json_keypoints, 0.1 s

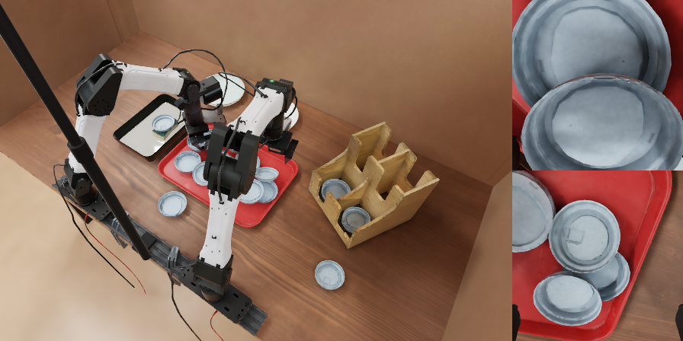R 384 -171 142, -2 0 -100, 23 -97 0, 95. L 375 112 48, 2 0 -100, -58 -82 -1, 95. Camera -165 -501 965, 48 33 -81, 57 -82 0
{"right": {"points": [387.2, -170.4, 262.1, 370.9, -114.8, 142.3, 397.9, -227.0, 142.0]}, "left": {"points": [372.8, 112.4, 167.9, 341.3, 64.9, 47.6, 408.0, 159.0, 48.3]}}

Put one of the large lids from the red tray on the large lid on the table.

{"right": {"points": [387.1, -170.6, 262.1, 370.8, -114.9, 142.3, 397.8, -227.1, 142.1]}, "left": {"points": [371.7, 112.3, 166.1, 339.5, 65.0, 45.9, 406.6, 158.9, 46.4]}}
